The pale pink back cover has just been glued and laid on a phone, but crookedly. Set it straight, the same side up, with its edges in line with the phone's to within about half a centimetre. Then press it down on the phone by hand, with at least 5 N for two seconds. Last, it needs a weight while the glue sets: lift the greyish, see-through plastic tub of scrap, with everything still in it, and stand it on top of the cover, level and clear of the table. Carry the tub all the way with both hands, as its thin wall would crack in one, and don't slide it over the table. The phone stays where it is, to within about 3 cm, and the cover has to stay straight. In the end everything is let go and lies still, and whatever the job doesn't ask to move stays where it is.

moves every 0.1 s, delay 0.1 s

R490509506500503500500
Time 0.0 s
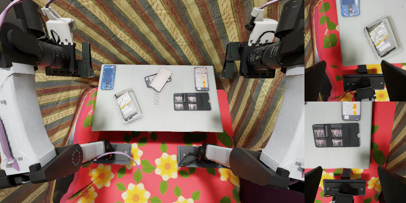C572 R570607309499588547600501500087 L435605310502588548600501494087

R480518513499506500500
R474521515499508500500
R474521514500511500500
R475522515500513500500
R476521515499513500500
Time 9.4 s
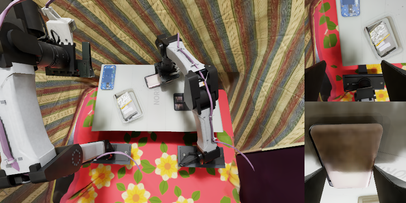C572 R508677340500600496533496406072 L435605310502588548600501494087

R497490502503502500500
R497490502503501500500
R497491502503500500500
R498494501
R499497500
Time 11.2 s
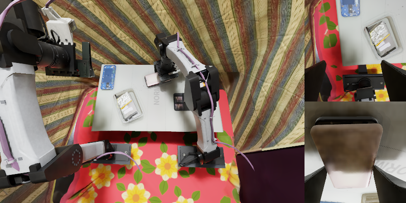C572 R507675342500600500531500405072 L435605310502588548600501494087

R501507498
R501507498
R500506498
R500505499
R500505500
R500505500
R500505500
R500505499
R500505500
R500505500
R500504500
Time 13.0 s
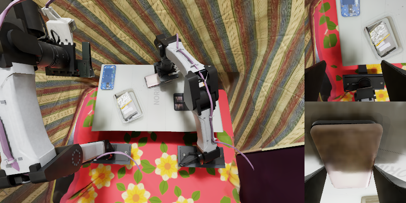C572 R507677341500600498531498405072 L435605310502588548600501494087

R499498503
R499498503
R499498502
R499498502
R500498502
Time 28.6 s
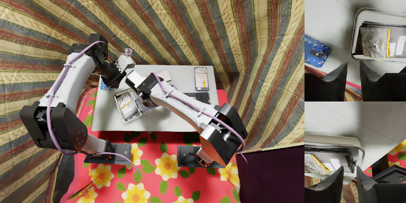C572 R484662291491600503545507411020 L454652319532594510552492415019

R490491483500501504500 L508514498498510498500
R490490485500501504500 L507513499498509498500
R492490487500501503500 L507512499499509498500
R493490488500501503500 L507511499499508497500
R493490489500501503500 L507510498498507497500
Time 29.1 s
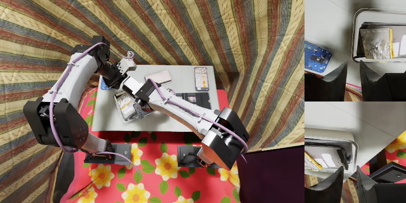C572 R482663286490599503546507411020 L455655319532594507546491412019

R493491490501501503500 L507510498498507497500
R493491490501501503500 L507510498498507497500
R495491492500501503500 L507508498499506497500
R496491496500501503500 L507507498499504497500
R497490498501501503500 L507506498499504497500
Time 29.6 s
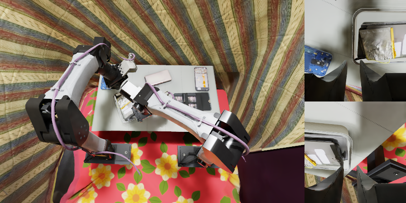C572 R480663283490599503546508412020 L455657319533594505542490410019

R497491498 L507505498499503497500
R498490497 L507505498499503498500
R497491497 L507505498499503498500
R498492498 L506504498499503498500
R499496498 L503503499
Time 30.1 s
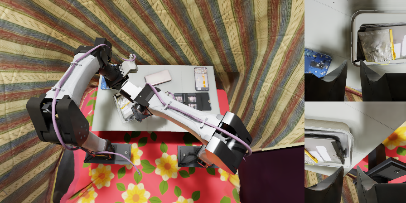C572 R480661283488599504545510411020 L456658319534594504540489409019

R499498499 L502501499
R499498499
R499498499
R499498499
R499498500
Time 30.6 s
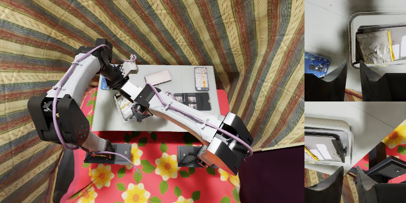C572 R479661282487599504545510411020 L457659319535594503539488409019

R499498501
hold
R499498501
R499499501
R499499501
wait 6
R499508501 L499510501
R499515502 L499519501
R500521501499501499500 L499522498
R505523497498501497500 L499517497
R507527496497501496500 L499515498
R507528496497501496500 L499514499
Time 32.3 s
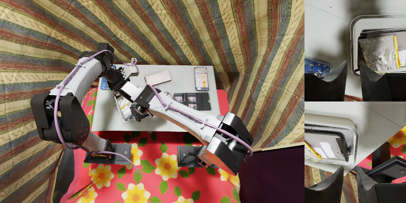C572 R477661284484598507544513411020 L457664319535594504539490408019

R507529495496500495500 L499514499
R508529495496500495500 L499513498
R508530496496500495500 L499512499
R508530495496501495500 L499511499
R508529495496501494500 L499510499
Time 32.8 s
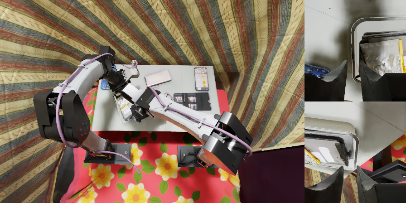C572 R477665284483598507544514411020 L457669319535594504539490408019

R509529495496500494500 L499510498
R509527495496500495500 L499508499
R509525495496500495500 L499506498
R509522495496500495500 L499504499
R508521495496500495500 L499504499
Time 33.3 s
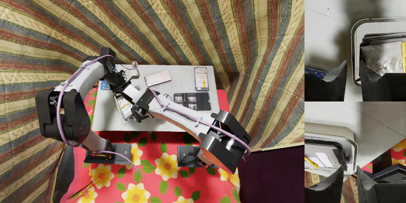C572 R477667284483598507544514411020 L457671319535594504539489408019

R508521496497500495500 L499503500
R508521496497500495500 L499503500
R507517496497500495500 L499503500
R505510498498500497500
R502504500
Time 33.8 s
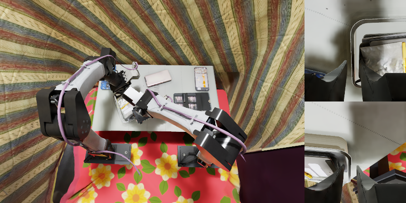C572 R479672283487599504545510411020 L457671319535594503539488409019

R502501500
hold
hold
R501501500500500500481 L499500500500499500480
R501501500500500500481 L499500500500499500480
R501501499500500500494 L499500501500499500493
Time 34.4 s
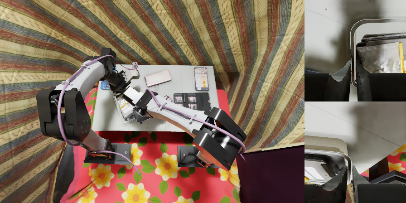C572 R479672283487599504544510411006 L457671318535593502539488409005

R501501498
R501501498
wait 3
R501496499 L499496501
R501492499 L499492501
R500485500 L500485501
R499478500 L500478502
R498472502 L500472505
R494465506503500503498 L499468510505501501498
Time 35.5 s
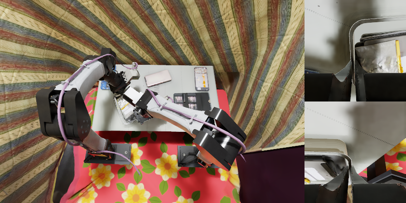C572 R480672281489599501544506411004 L457670316536593498540483410003

R493469506504500504498 L498473511506502501498
R492474506504499504498 L498478511507502501498
R493478506504499504498 L498482511507502501498
R493479507504500504498 L498483510507502502498
R492479507504500505498 L498483510507502502498
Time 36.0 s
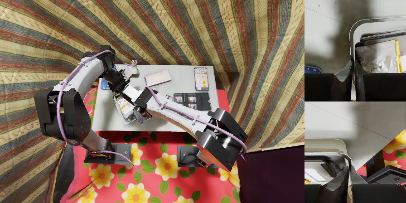C572 R481668281491600501544505410004 L458667316536593497540482410003

R492479506504499505498 L497483510507502502498
R492481505503499505498 L497485509507501502498
R493484504503499504498 L497489507506501501498
R493488502502499504498 L497493504504501501498
R494491501501499504498 L498498503
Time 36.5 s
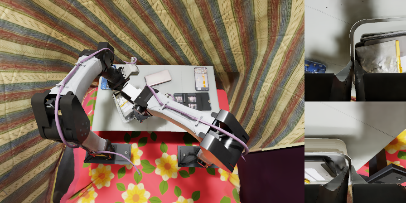C572 R480665283491599505544508410004 L458663318536593501540486410003

R494493500500499504498
R495494499500499503498 L499501501
R495495499499499503498 L499501501
R496496499 L499501501
R497497499
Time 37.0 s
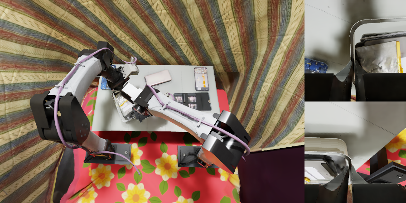C572 R480664283489599505544509411004 L457662318536593502540487409003

R498498499
R499499499
hold
hold
hold
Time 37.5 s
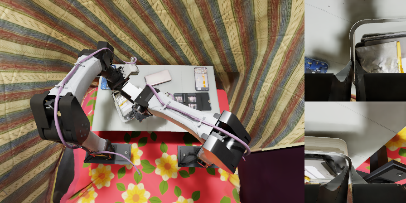C572 R479664283488599505544509411004 L457662318535594502540487409003

R506499505500497500498 L504500504500498500498
R513498512500495500498 L507499509500495500498
R521499521500491500498 L510499515499490499498
R528500527500488499498 L514501518498486499497
R528503523500487498498 L514506514495486500497
R529506523500486497498 L514510511493484500497
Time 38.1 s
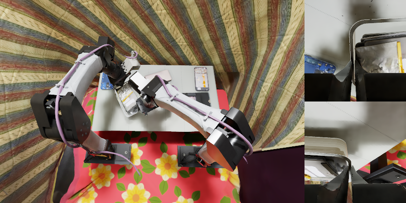C572 R485661291485599504550512414003 L460659325536593509546491412003

R530508524499486497498 L514511511493482500497
R532510528499485497498 L514512513493481500497
R523514520498488496498 L509512507492484501497
R523517520497487496498 L509514505492484502497
R526518523496487495498 L510514506491483502497
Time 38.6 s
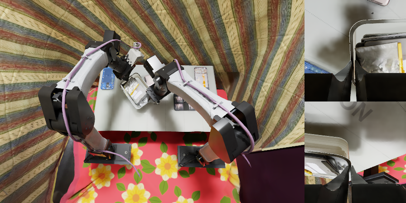C572 R495658302482598505562515423003 L466659332537592515558490419004

R531518529497485495498 L514513510492481502497
R525519521497488495498 L511514506492484501497
R525519521497487495498 L512514504492483501497
R528519524497486495498 L513515504491482501497
R532521530497484495498 L517515508492480501497
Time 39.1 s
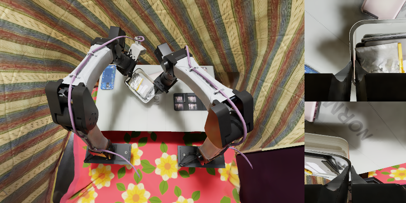C572 R504658313482598502573515433003 L470659338534592520570489429004

R525521522497487495498 L513516504492483501497
R525522522496487495498 L514517502491483501497
R527522525496486494498 L515517503491482501497
R530523529496485494498 L518518506491481501497
R530525529496485494498 L519520505491481501497
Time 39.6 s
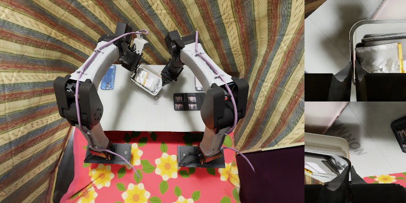C572 R513658325482598500583515446003 L476659344531591526580489442004

R528526526496486495498 L518521502491482501497
R525527522496487495498 L516521500491483501497
R520526515496490495498 L513520496491486501497
R517526511496491494498 L512520495491487500497
R516526510496493494498 L510521494491489500497
